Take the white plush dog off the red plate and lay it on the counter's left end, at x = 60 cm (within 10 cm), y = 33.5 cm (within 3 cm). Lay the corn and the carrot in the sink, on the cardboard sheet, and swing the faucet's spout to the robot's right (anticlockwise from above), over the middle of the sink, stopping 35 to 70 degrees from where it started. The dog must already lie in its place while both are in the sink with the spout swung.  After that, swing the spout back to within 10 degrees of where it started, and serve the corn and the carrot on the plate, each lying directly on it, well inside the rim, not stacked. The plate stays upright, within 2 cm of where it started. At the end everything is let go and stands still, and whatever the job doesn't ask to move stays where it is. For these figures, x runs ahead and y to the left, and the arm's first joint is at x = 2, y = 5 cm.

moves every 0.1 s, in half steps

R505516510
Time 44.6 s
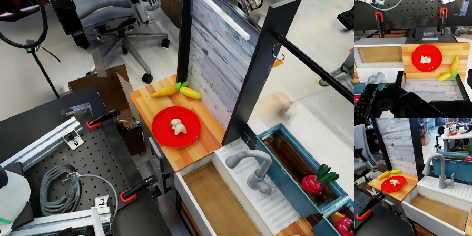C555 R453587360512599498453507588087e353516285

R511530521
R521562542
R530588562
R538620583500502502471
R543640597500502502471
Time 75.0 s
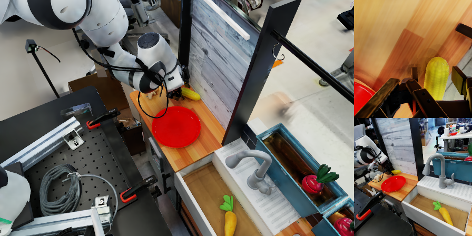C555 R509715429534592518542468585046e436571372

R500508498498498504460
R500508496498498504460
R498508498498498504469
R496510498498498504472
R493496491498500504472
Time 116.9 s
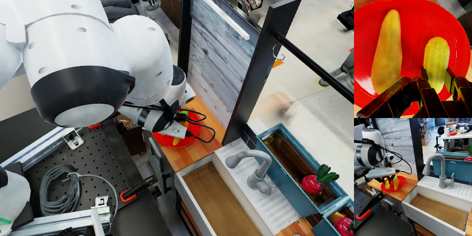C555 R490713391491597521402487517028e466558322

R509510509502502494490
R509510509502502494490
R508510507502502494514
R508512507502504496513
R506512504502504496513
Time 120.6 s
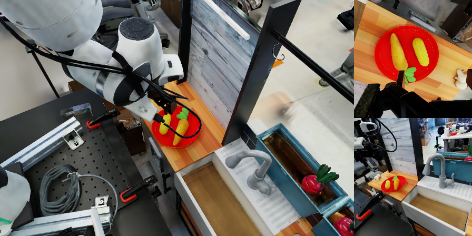C555 R484672379503598518414493551085e440520313

hold
R502502502
R502502504
R502502504
R500502504
R500502504
R500502504
R500502504
R502502504
R502502502
R502502502
R502502502
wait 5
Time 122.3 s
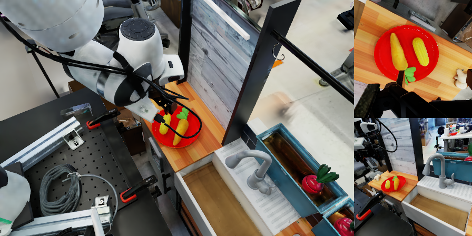C555 R484672379503598518414493551085e440520313

done
